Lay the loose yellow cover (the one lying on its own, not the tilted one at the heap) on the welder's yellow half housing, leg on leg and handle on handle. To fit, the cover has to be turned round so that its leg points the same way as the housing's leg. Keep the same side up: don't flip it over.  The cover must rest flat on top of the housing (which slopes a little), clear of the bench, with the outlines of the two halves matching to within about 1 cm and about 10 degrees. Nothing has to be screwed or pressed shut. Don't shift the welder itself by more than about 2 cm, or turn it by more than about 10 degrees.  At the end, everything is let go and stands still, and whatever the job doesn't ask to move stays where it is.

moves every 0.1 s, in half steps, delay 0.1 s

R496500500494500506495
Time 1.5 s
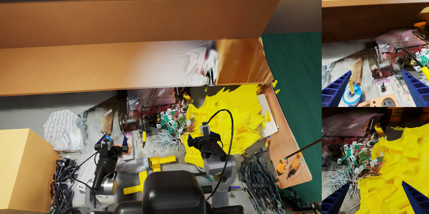C561 R554764358484559579598499520104e568759255 L441761353506524597600501493103e437758222

R492500498487502511495
R484498495488502509492e532490534
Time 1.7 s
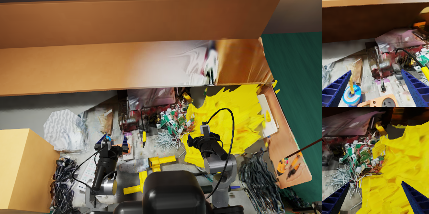C561 R553764357482562576598504520100e569758257 L441761353506524597600501493103e437758222

R474498493488500507494e540486532
R457502480488498503491
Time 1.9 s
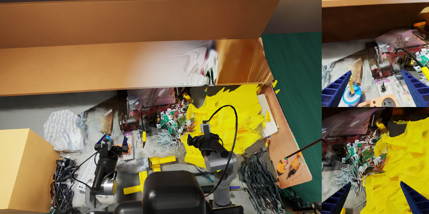C561 R550764356481565573598508518095e571757260 L441761353506524597600501493103e437758222

R443502471488500501494
R418506448488498501491e496498510
